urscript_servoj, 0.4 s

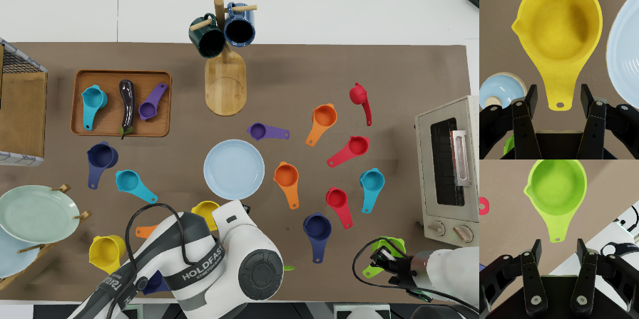R joints 2 -37 1 -164 3 110 50, 240 -382 89, -28 2 -96, -71 -67 19, 54. L joints -39 8 -17 -124 14 127 -131, 355 15 53, 5 15 -99, 94 -35 0, 55. Camera 461 -5 753, 11 0 -99, 0 -100 0
servoj([0.0337, -0.6499, 0.0243, -2.8569, 0.0577, 1.9230, 0.8810]) # right
rq_move(99) # right
servoj([-0.6729, 0.1440, -0.3043, -2.1576, 0.2443, 2.2096, -2.2843]) # left
rq_move(94) # left

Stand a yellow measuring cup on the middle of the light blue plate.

servoj([0.0351, -0.6058, 0.0236, -2.9050, 0.0590, 2.0157, 0.8753]) # right
rq_move(100) # right
servoj([-0.6729, 0.1423, -0.3038, -2.1552, 0.2431, 2.2007, -2.2910]) # left
rq_move(223) # left
